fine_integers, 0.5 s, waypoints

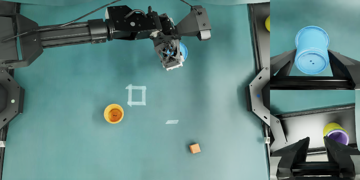R 216 -445 176, 2 12 -99, 100 -10 0, 25. L 139 -116 105, 8 -36 -93, -98 -22 0, 55. Camera -133 4 790, 21 -1 -98, -1 -100 0
21646,-44465,17650,-22677,-20599,-1376,2512,13855,-11595,10451,22453,-17967,4292,5548

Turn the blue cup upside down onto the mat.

23571,-50356,13904,-22377,-22019,73,2620,17068,-7203,13123,24362,-17937,2077,4344
